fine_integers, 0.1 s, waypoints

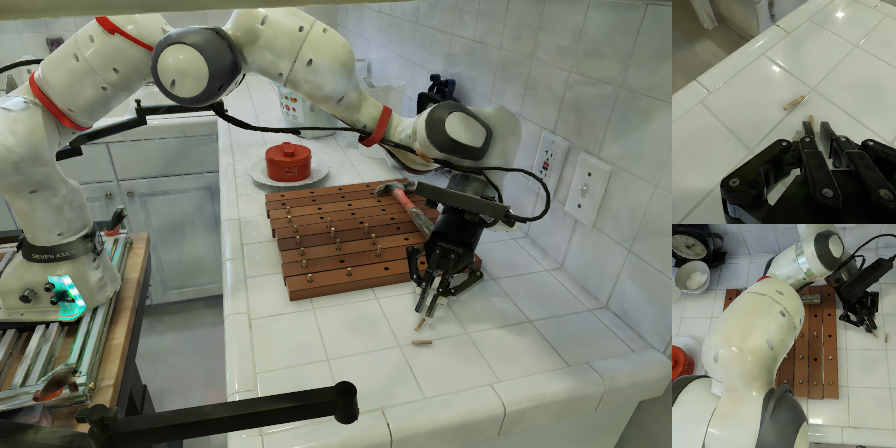R 602 -315 26, -53 -49 -69, -68 73 1, 15. Camera 344 -796 500, 19 83 -52, 97 -23 0
60170,-31519,2591,8670,-21994,3631,1476

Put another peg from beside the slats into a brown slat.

59883,-31791,2181,8575,-22052,3628,1447
